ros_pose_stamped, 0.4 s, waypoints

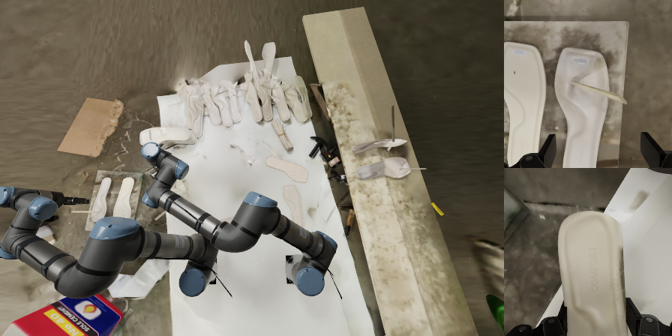R 497 444 80, -12 14 -98, 63 -75 -18, 59. L 346 842 139, -1 -13 -99, 1 99 -13, 87. Camera 286 -2 1215, 21 0 -98, 0 -100 0
right_pose: {position: {x: 0.4966, y: 0.4444, z: 0.0798}, orientation: {x: -0.935, y: -0.342, z: 0.034, w: 0.086}}
right_gripper: {position: 0.0589}
left_pose: {position: {x: 0.3456, y: 0.8416, z: 0.1386}, orientation: {x: -0.007, y: -0.998, z: 0.066, w: 0.002}}
left_gripper: {position: 0.0871}

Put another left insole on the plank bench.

right_pose: {position: {x: 0.4899, y: 0.3934, z: 0.1388}, orientation: {x: -0.930, y: -0.356, z: 0.034, w: 0.088}}
right_gripper: {position: 0.0198}
left_pose: {position: {x: 0.3456, y: 0.8416, z: 0.1387}, orientation: {x: -0.006, y: -0.998, z: 0.067, w: 0.002}}
left_gripper: {position: 0.0875}
